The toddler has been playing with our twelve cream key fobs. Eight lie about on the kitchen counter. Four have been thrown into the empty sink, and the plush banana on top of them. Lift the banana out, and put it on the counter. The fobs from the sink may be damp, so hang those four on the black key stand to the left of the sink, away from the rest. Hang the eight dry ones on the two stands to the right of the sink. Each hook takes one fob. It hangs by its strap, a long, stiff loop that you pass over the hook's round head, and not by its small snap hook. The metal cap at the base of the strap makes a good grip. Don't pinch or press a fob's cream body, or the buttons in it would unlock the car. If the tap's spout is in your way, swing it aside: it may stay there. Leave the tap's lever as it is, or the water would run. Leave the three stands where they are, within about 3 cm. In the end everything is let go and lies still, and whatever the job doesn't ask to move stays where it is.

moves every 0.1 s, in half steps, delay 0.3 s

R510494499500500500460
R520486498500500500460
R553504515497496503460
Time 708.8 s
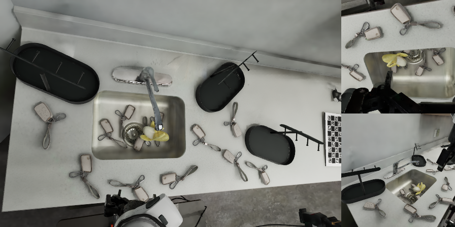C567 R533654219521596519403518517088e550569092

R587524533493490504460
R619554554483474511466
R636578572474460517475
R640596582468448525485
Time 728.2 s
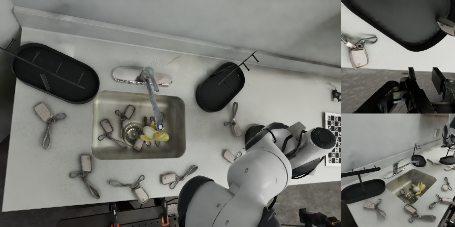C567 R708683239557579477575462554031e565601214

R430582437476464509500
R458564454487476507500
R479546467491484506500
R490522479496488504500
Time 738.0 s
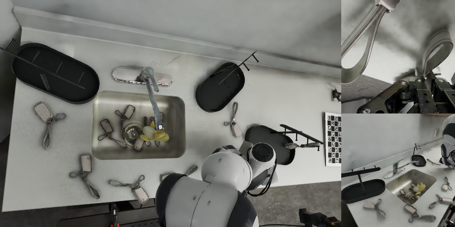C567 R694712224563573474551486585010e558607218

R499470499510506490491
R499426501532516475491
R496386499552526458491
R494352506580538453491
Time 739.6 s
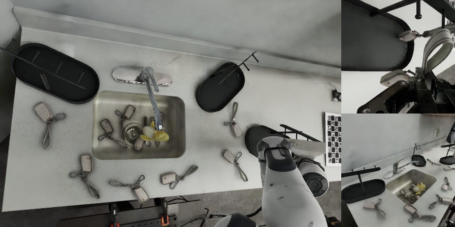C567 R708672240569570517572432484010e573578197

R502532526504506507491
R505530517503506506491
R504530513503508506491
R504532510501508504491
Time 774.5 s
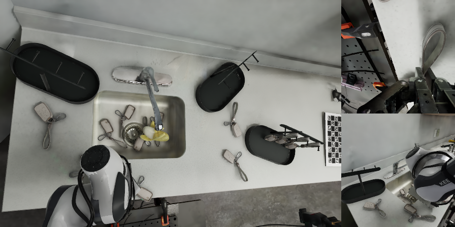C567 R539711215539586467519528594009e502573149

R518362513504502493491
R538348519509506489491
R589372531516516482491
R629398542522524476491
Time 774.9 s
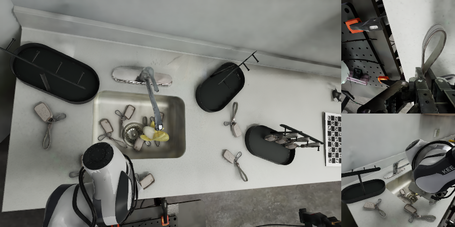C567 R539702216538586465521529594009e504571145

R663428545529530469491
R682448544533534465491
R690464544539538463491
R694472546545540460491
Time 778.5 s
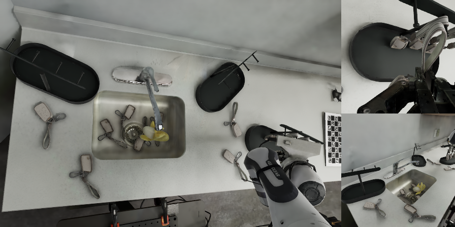C567 R692673247560574530580445476009e575567181

R494526514
R496518510
R498508507
R500498503
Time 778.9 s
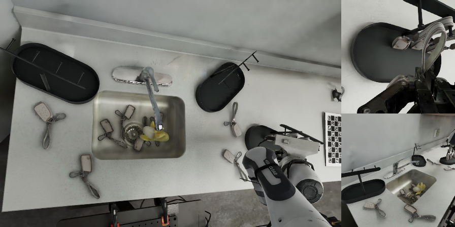C567 R691675248560575529580445477009e575568183

R500492503
R500490500
R500492497
R499494496
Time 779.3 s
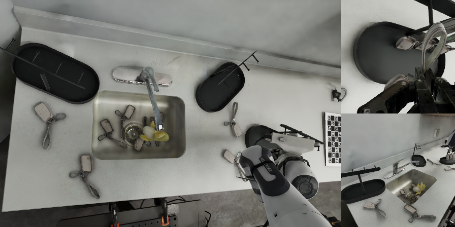C567 R691678249559575528580445478009e576569185

R497496494
R496498496
R496500496
R494502497
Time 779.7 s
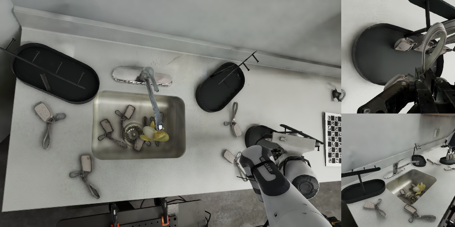C567 R691677249560575529580444478009e576569185

R496502496
R496502496
R496502496
R496500499
R496498499
hold
R497498500
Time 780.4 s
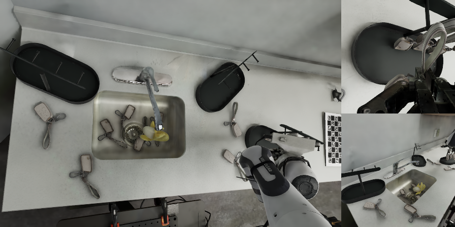C567 R691677249560575528580444478009e575569185

R494498506
R494500511
R496502513
R500504511
R504504507
R506504506
R507504504
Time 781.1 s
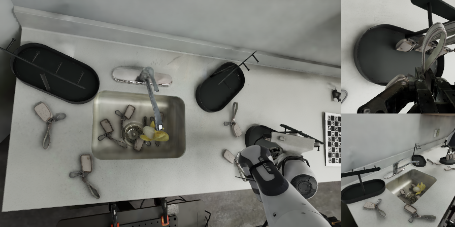C567 R690677250560575529580444478009e575569185

R507504504
R506504506
R507504507
R507504507
R507504507
R507504507
R507504507
R508508509
R508510511
R508510511
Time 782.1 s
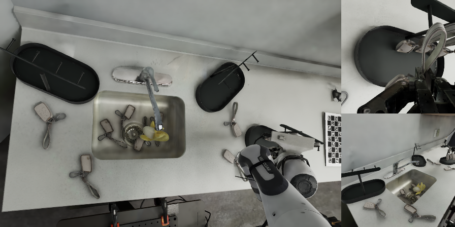C567 R690676251560574529580444478009e575570185

R508510511
R506506509
R504504504
R504502501
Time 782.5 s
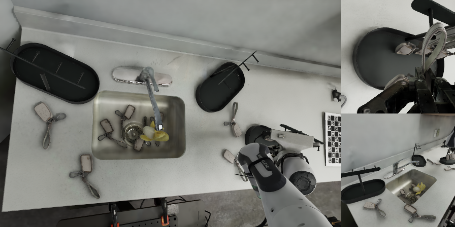C567 R691677252561574529580444478009e575571187

hold
hold
R503502497
hold
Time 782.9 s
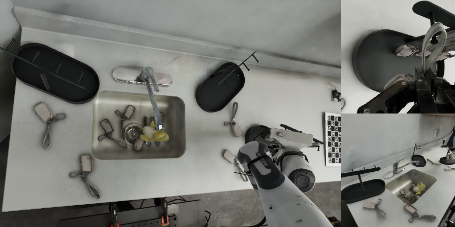C567 R692678254561574529579443478009e575572188

hold
hold
hold
hold
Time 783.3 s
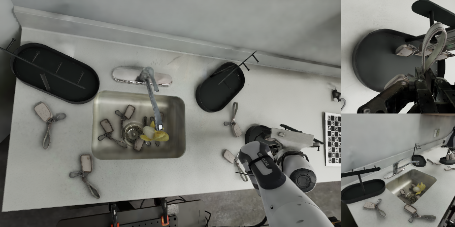C567 R692678253560575529580444478009e576572188

hold
hold
hold
hold
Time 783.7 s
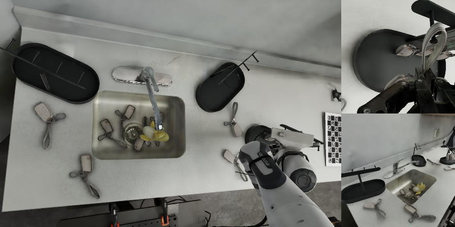C567 R692678253560575529580445477009e576572188

R501500504
R506502509
R508506517
R515510524
R517512526
R517512523
R514510517499500499530
R510508510499500499530
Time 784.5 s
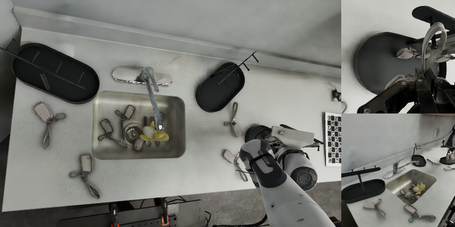C567 R692678256559575529580445477009e576572189

R508506506499500499529
R507506504500500500519
R499502490500502500510
R492496477
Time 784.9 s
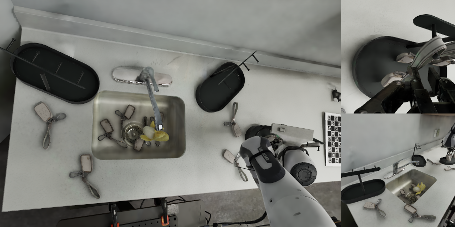C567 R694679258560575529580445478024e577574190

R471480461
R449464444
R428456480493500507500
R410456525487500515500
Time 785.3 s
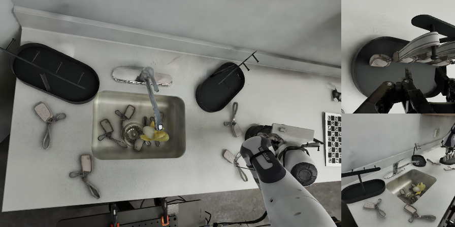C567 R694679257560575529580445478039e576574190

R401474579477500531492
R405490614471504539492
R420514619462506545494
R439536609455508543500
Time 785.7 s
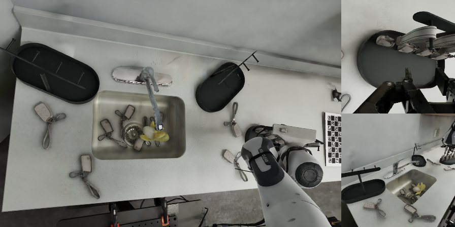C567 R687674257556579525583447482038e569571190

R450568587451510542500
R455594574450510543500
R465616562454510542500
R472628555460510539500
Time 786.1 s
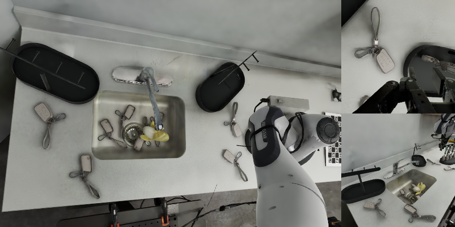C567 R668675275530595511595470491031e563576196

R491624542470508529500
R504614533476508521500
R514588520484506510500
R518562513489506503500
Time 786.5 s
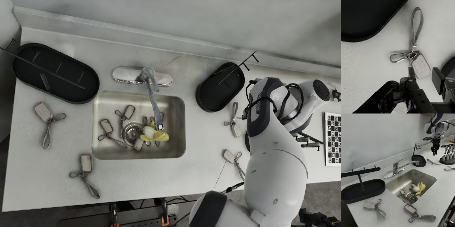C567 R658691284505599490600494494031e571592208

R518530510494506497500
R514508509496506496500
R513496507499508496500
R513492504499508496500
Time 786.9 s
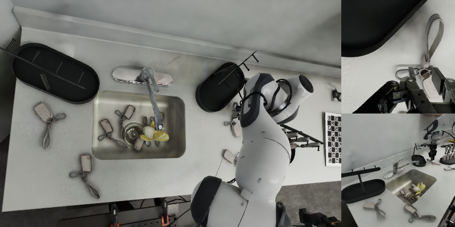C567 R657705286497598482600502494031e580606213

R513494502499508496500
R513496499497508494500
R511500497496506496500
R509502497496504496500
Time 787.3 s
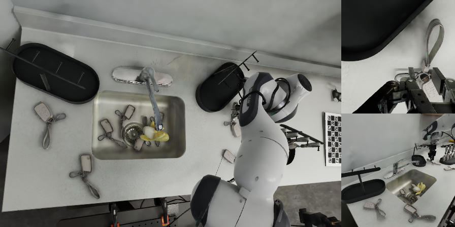C567 R657706287496598482600503494031e581609213

R509502497
R506500497
R504498496
R504496496
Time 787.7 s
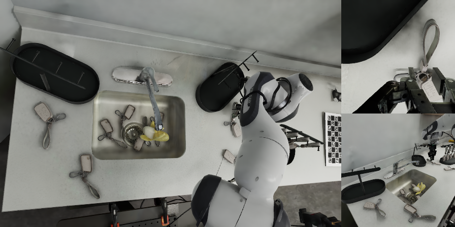C567 R658705287497598482600502491031e581609213

R503496494
R501496496
hold
hold
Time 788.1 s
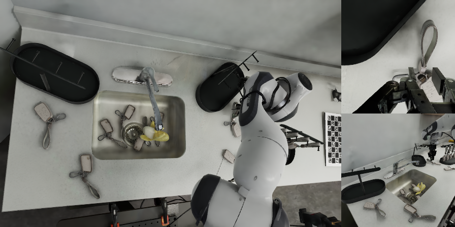C567 R659706287497598481600501491031e582610214

hold
hold
hold
hold
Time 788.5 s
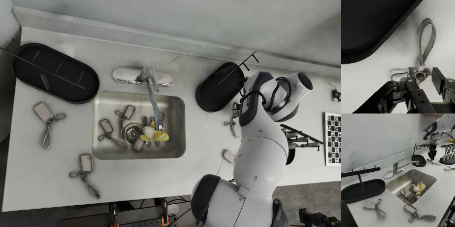C567 R659705287498598481600500491031e582610214

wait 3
R501510499
R504520501
R506536500
R507548502
R507548504
R506546509
R504538513506500500500
R507528519508500500500
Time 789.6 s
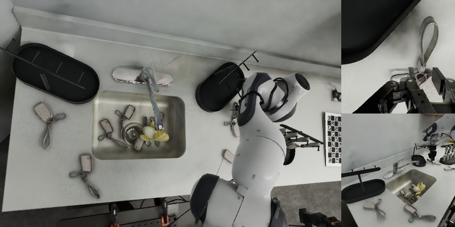C567 R659708285498598479600500491031e582611214

R507518521508500500500
R505512523510500499500
R505510523510500499500
R505510523508500500500
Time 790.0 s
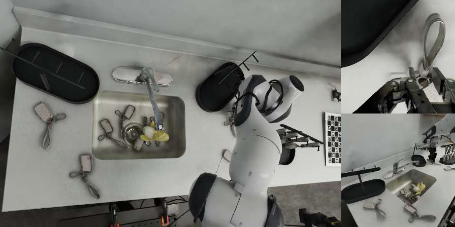C567 R659712284498597477600500491031e582613215

R504512521508500500500
R504510518508500500500
R504510513507502502500
R504506507
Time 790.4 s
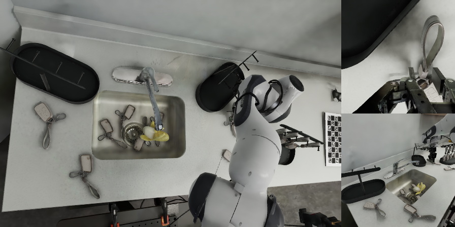C567 R659713285499597478600500491031e582614215

R503502503
hold
hold
hold
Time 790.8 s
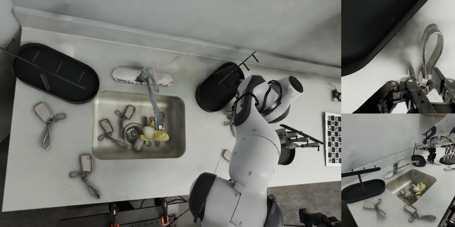C567 R659714286498598481600500491031e582614215

hold
hold
hold
hold
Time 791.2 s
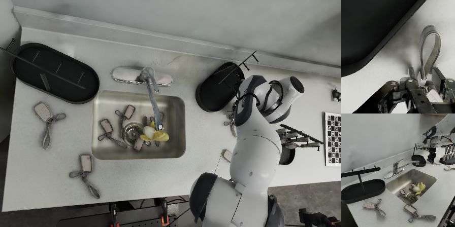C567 R660714287498598481600500490031e583614214

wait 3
R500500497500498500469
R500500497500498500469
R500500497500498500472
R500500497500498500482
R500500497500498500490
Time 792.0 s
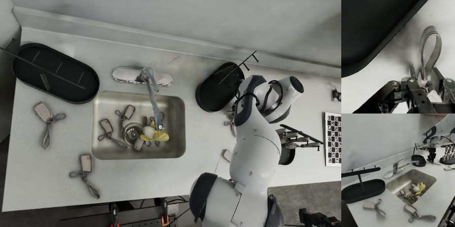C567 R660714287498598481600500490023e583614214

R500500497500498500490
R499484499500500500491
R500470500
R501430504504496501491
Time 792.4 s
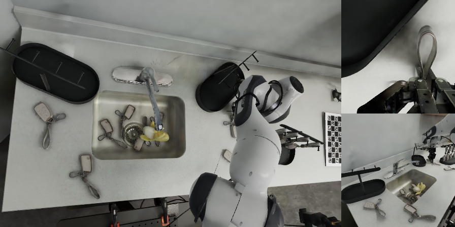C567 R660714287498598481600500491010e583614214

R501392507508492503491
R500348514527476508491
R495318518545460512491
R505326543568442513491
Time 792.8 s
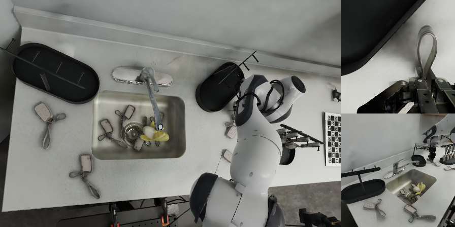C567 R661711288499598483600500492010e583612214

R513344562583430511491
R527396591592424506491e549420430
R542440612595422497491e580482448
R547470627588432490491
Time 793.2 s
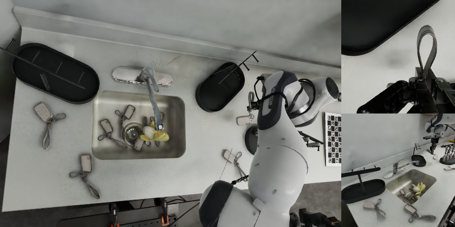C567 R665687296498600506599501515010e583600209

R551480634579444484491
R534490628560460484491
R518502622544472485491
R498512602528484489491
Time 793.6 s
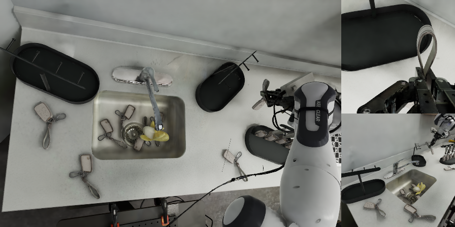C567 R672675312487586549586485549010e592595201

R487516585517492492491
R485514565510496496491
R486510549506498497491
R489506538
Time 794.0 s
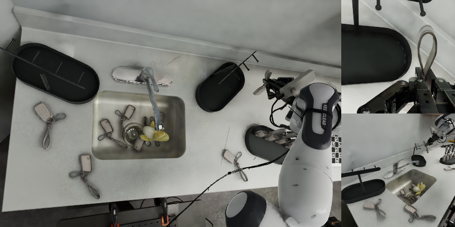C567 R675675325484574565577469556010e600605202

R491504531
R492504527
R494502523
R494502520
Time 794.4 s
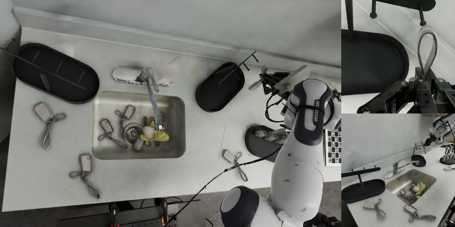C567 R673677331483573566575466557010e600611204

R494502517
R494502514
R494504514
R493504513
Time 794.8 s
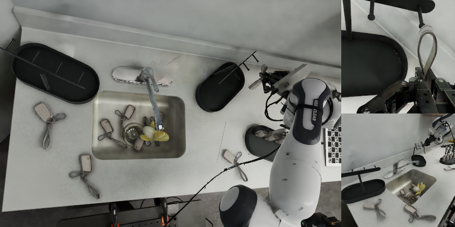C567 R673677332483573567575465557010e601612204

R496502510
R498502507
hold
hold
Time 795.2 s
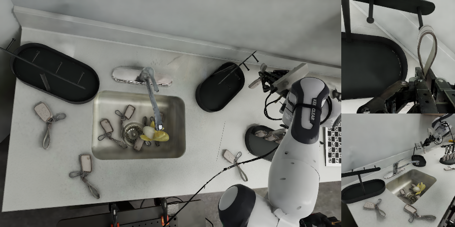C567 R672677333483572567575465556010e600613204

R503500497
R501500496
R501500496
R501500496
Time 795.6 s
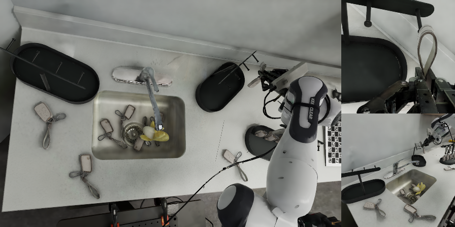C567 R672678334484572567576465555010e600614205

R501500496
R501500496
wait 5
R494504506
R488508514
R486512520
R483514525
R485512522
R491508517
R497506514
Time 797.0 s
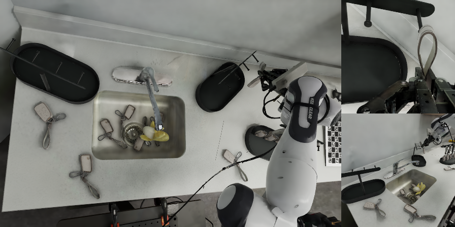C567 R671678335484572567576466556010e600614205

R500502511
R501502510
R500502508
R498504507
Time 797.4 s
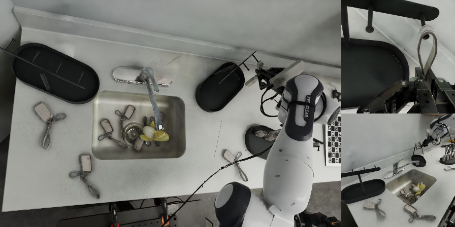C567 R670679336483572567575466556010e600616206

R500504506
R499504504
hold
R497502506
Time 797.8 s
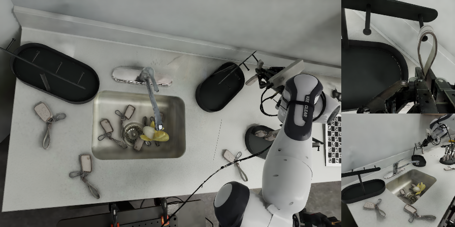C567 R670679337483572567576466556010e600617206

R494504508
R494504511
R493506513
R496506510
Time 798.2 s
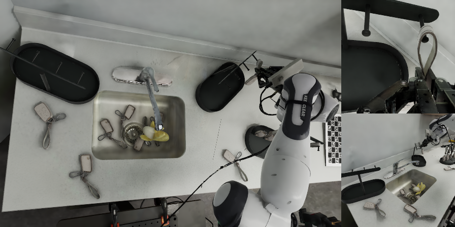C567 R669680338484572567576466556010e600618206

R497504506
hold
hold
hold
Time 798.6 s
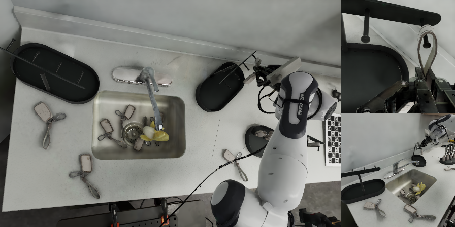C567 R668680339484573567576466556010e600620207

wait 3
R499500501
R494502506
R490506515
R485510522
R487510521
R488510517
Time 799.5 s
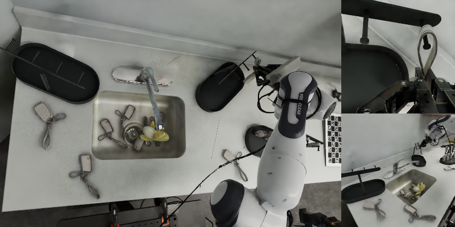C567 R668680340484572567576465556010e600621207

R496506510500500500527
R499502504500500500527
R501500501500500500526
R501500501500500500516
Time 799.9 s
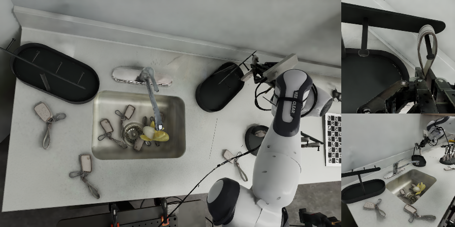C567 R666682343484572567576466555010e599624208

R512496486500500500507
R519492471
R525482434499494496500
R524472401496488493500
